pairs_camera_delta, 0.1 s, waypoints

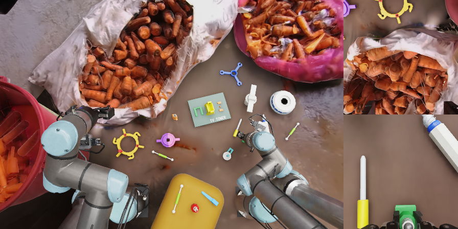R 385 130 1243, 8 9 99, 88 47 -12, 21. L -271 -24 871, -1 -28 96, -100 1 0, 88. Camera 1265, 0 -24 -97

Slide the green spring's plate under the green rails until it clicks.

R: position x=-39 y=-24 z=-26 rotation rx=+0.0 ry=-1.7 rz=-7.0 grip=-21
